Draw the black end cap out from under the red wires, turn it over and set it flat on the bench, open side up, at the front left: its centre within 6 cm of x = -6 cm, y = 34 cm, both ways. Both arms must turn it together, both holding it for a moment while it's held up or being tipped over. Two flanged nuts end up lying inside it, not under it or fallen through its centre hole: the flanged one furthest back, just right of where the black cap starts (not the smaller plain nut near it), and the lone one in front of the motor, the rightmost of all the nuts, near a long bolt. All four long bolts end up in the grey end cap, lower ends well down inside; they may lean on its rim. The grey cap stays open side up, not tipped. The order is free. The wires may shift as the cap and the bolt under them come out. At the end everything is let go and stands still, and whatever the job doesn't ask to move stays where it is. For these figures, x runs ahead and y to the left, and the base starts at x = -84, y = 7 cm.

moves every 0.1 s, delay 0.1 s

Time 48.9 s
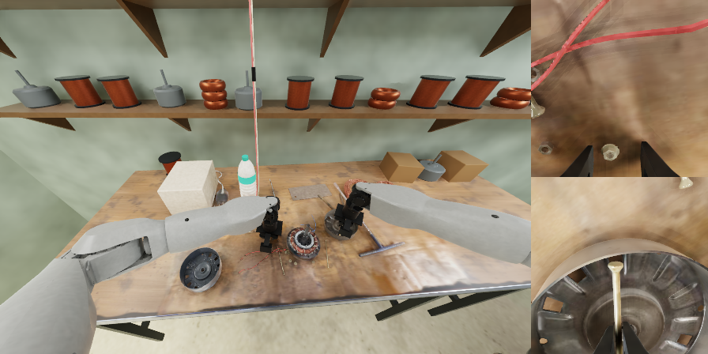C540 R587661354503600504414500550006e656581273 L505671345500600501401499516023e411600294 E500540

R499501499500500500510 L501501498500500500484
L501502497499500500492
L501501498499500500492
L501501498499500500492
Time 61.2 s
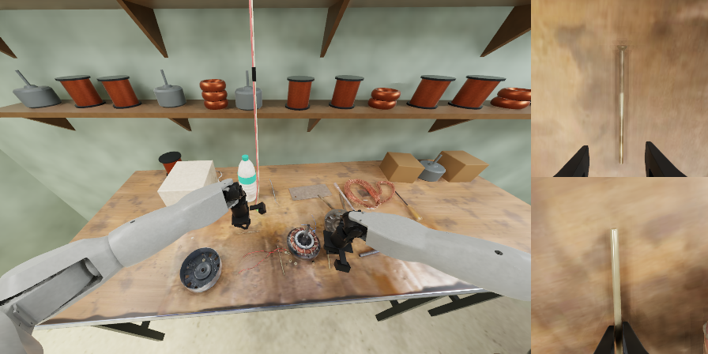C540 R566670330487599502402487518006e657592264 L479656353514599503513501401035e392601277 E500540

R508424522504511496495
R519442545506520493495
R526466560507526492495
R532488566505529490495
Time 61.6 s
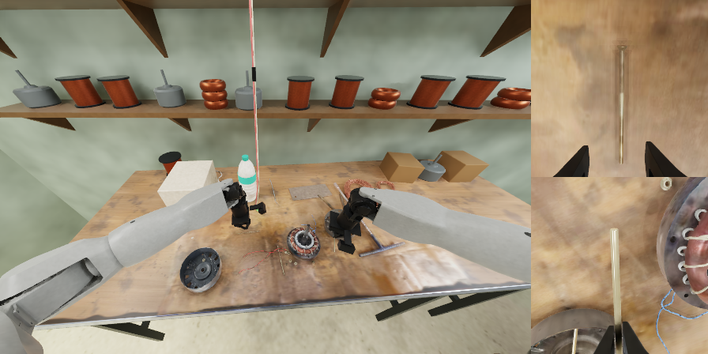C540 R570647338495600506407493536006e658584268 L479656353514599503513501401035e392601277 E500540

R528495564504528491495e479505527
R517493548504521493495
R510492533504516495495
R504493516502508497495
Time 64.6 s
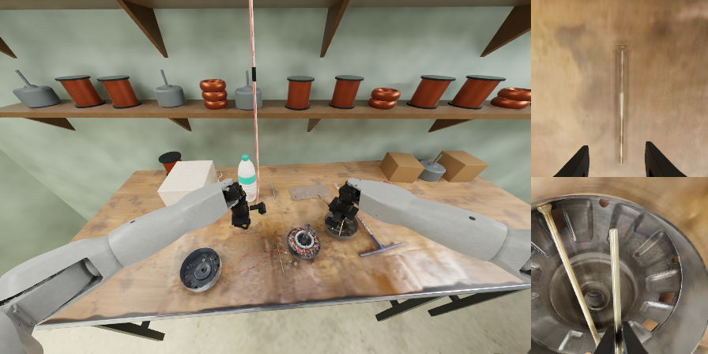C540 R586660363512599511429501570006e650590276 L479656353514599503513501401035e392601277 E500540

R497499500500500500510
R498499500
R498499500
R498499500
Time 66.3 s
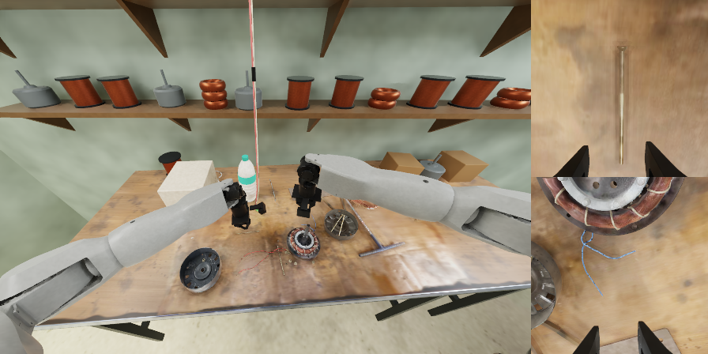C540 R540634356514599505405512528024e627579301 L479656353514599503513501401035e392601277 E500540

R445505462498480499500
R456522456497481499500
R465537450495481498500e478508508
R477543451495484499500e486511503
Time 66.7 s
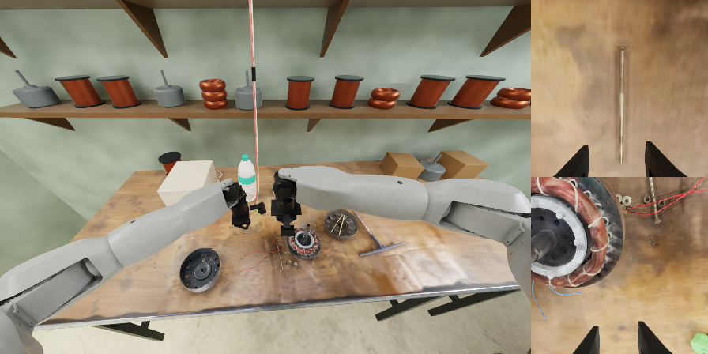C540 R520639341513599505401513501024e617578307 L479656353514599503513501401035e392601277 E500540

R487539460497486499500
R492528472498490500500
R496525476498493499500
R499514486499497499500
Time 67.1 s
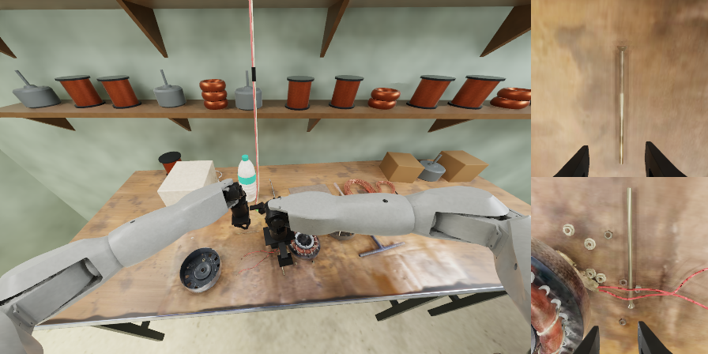C540 R516652328514599503402515485024e614583307 L479656353514599503513501401035e392601277 E500540

R498503492e500508497
R499498498e501505497
R499497500
hold
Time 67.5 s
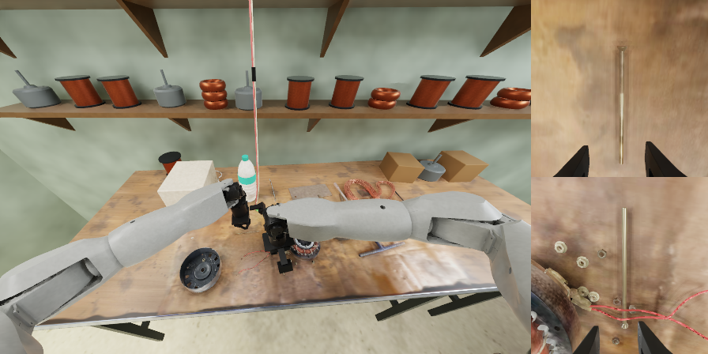C540 R515656324515599503403515482024e613587306 L479656353514599503513501401035e392601277 E500540

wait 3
R501513497
R502526494500501500500
R502531493
R502528495e500526488
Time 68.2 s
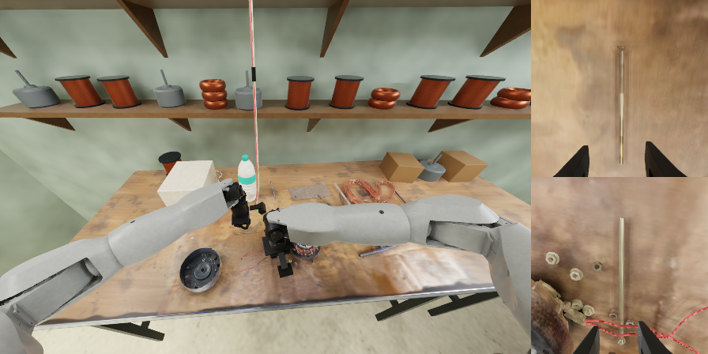C540 R516662322515599503403515481024e613589305 L479656353514599503513501401035e392601277 E500540

R501516501e500523489
R500510500
R501508499
R501506502
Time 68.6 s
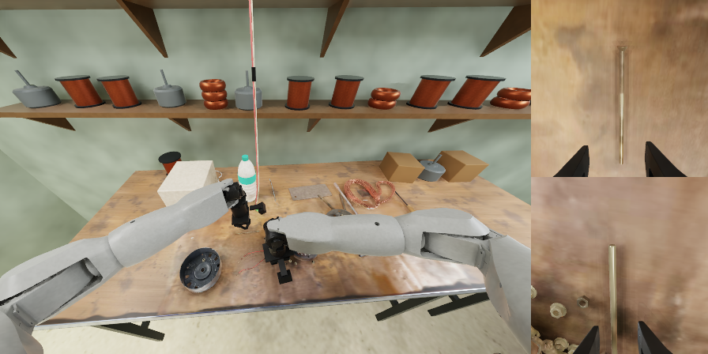C540 R516669321515599503403515482024e613597302 L479656353514599503513501401035e392601277 E500540

R501505502e501508494
R500504501e501509494
R501504499499501500476
R500502500499501500476
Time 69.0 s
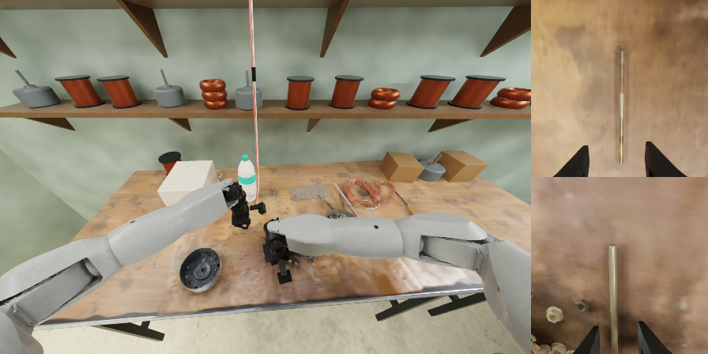C540 R516671322514599503403515482018e613599301 L479656353514599503513501401035e392601277 E500540

R501501501500500500488
R501500501500500500495
R502500501499501500495
R501500501500501500495
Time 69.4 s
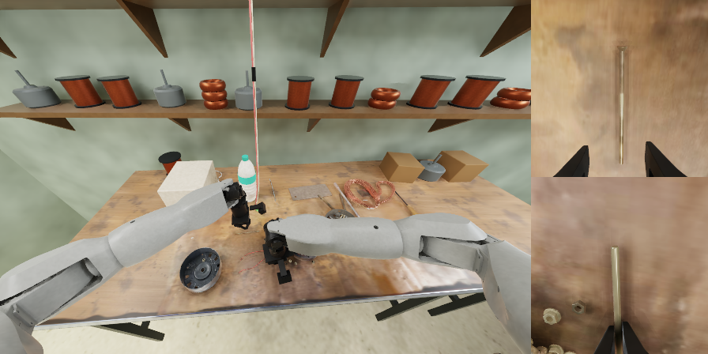C540 R515671322514599503403514482005e613600300 L479656353514599503513501401035e392601277 E500540

R502493495
R503486487
R505477475
R506470465
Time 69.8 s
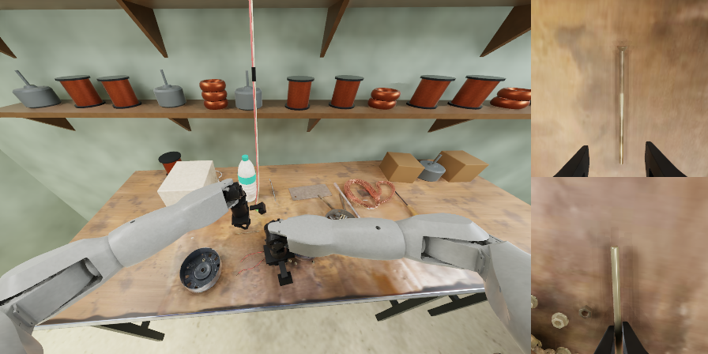C540 R516670320515599503403515483005e614600300 L479656353514599503513501401035e392601277 E500540

R510454471500501501495
R515440483501503501495
R531440491504510501495
R546449489506514502495e548455487
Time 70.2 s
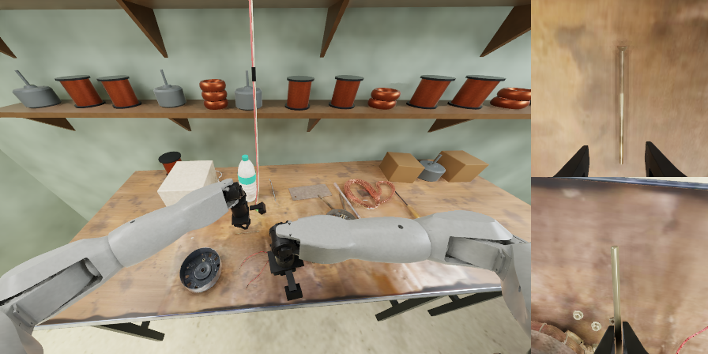C540 R521652308514599502402514486005e622594298 L479656353514599503513501401035e392601277 E500540

R561465495505517501495e560455474
R568471506505519501495e564459463
R571474523506521502495e563466454
R576479531506522502495e562469447
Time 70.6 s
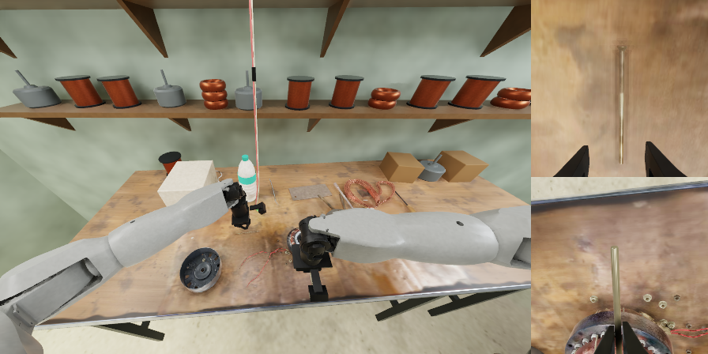C540 R539642306514599504401513504005e639582291 L479656353514599503513501401035e392601277 E500540

R580486537506523502495e558473443
R583489543506524502495e553476442
R583493550507525502495e544480446
R582496555507525501495e536484452
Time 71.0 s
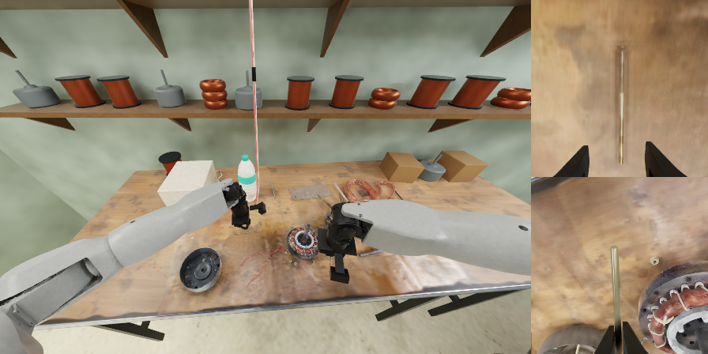C540 R559639316512599507404510526005e654576277 L479656353514599503513501401035e392601277 E500540

R574500560507525501495e523489466
R560504558506523501495
R535510552504519502495
R520512551504517502495
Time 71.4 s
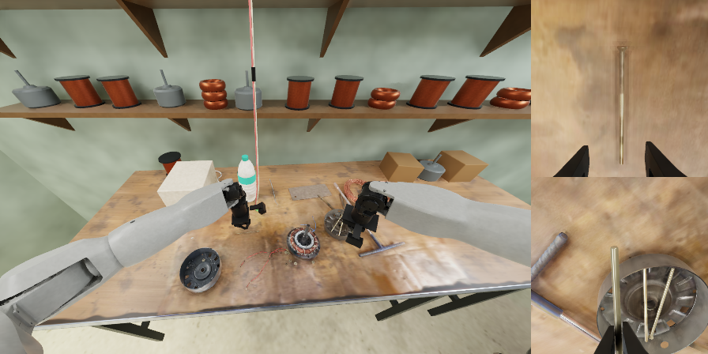C540 R586640339514598511418505557005e662572267 L479656353514599503513501401035e392601277 E500540

R508510542503512501495
R501507534503509501495
R498502518502504501495
R497498506
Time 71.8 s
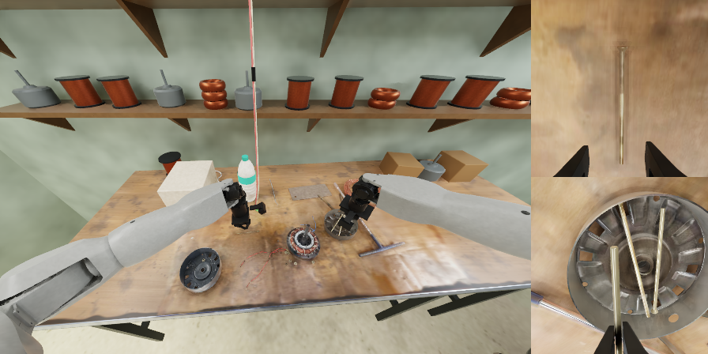C540 R590645354515598512428502569005e659575271 L479656353514599503513501401035e392601277 E500540

R497496500
R498496501
R498496501
R498496501
R499496501
R499497500
R499497500
R500498500
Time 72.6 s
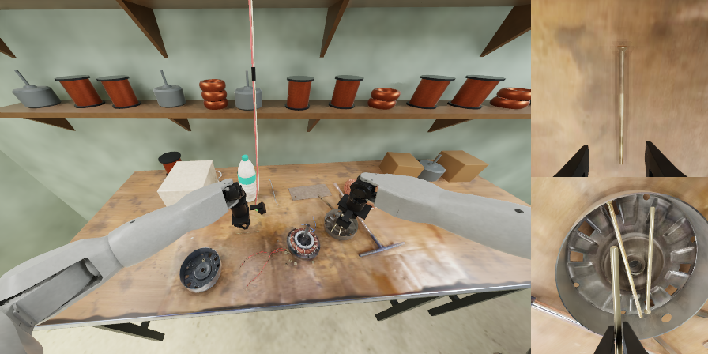C540 R589645355514598513428502569005e658575273 L479656353514599503513501401035e393601277 E500540

R500498500
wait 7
R501505500 L504512499
R501513500 L508526497
R502518500 L506532496
R502519499 L507531493
